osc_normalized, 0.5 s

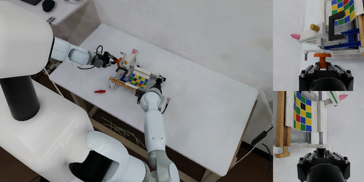R 632 -114 114, 84 23 -49, 50 4 87, 21. L 616 181 110, 71 -20 -68, -70 -6 -71, 19. Camera -99 -422 1183, 46 30 -84, 52 -85 -2

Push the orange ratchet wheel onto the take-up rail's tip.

[0.001, 0.004, 0.006, -0.004, 0.006, 0.001, 0.28, 0.002, -0.013, 0.010, -0.006, -0.005, -0.001, 0.35]
